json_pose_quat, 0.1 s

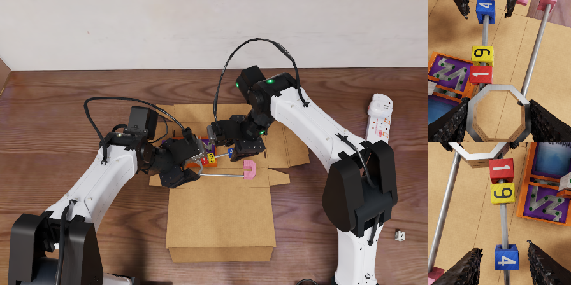R 351 0 132, -12 42 -90, 97 25 -1, 41. L 307 103 126, 17 -62 -76, -96 -29 2, 52. Camera -13 41 818, 50 1 -87, 0 -100 -1
{"right": {"position": [0.351, 0.000, 0.132], "rotation": [0.181, -0.596, -0.771, -0.136], "gripper": 0.041}, "left": {"position": [0.307, 0.103, 0.126], "rotation": [0.213, 0.755, -0.558, 0.269], "gripper": 0.052}}

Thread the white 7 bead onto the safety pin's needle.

{"right": {"position": [0.356, -0.047, 0.154], "rotation": [0.180, -0.638, -0.737, -0.132], "gripper": 0.042}, "left": {"gripper": 0.011}}
